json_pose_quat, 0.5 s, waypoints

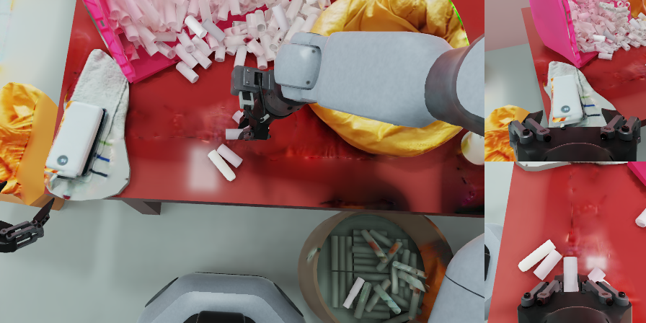R 468 -33 42, -3 34 -94, 100 6 -1, 21. L 306 329 146, 79 -21 -57, -27 -96 -3, 90. Camera 176 -51 907, 26 1 -97, 5 -100 0
{"right": {"position": [0.468, -0.033, 0.042], "rotation": [0.128, -0.676, -0.717, -0.115], "gripper": 0.021}, "left": {"position": [0.306, 0.329, 0.146], "rotation": [0.051, 0.877, -0.128, 0.461], "gripper": 0.090}}

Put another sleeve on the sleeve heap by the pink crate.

{"right": {"position": [0.541, -0.052, 0.106], "rotation": [0.116, -0.728, -0.661, -0.138], "gripper": 0.000}}
